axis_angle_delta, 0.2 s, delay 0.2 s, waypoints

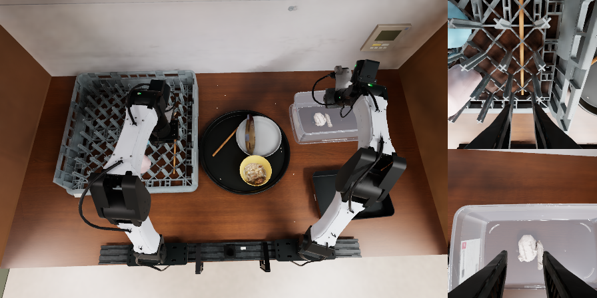R 512 -382 165, 51 -1 -86, 4 -100 4, 38. L 362 210 158, -1 0 -100, 1 -100 0, 23. Camera 34 29 919, 36 -1 -93, -3 -100 0

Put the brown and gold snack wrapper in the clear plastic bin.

right position: -0.9 12.3 1.7; rotation: 0.20 0.93 -0.31 2.7; gripper: 5.1
left position: 0.0 -0.1 0.0; rotation: -0.65 -0.57 0.49 0.6; gripper: 2.3
